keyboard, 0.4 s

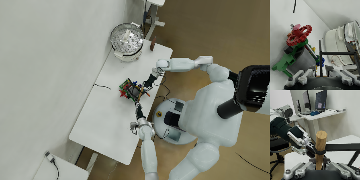R 39 1115 219, -58 22 -78, -75 21 62, 17. L 4 1143 184, -22 48 85, 19 -83 53, 22. Camera 1336, 0 97 23, 100 0 0

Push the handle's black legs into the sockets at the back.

R> x17 L> a3 f1 w20 e1 j1
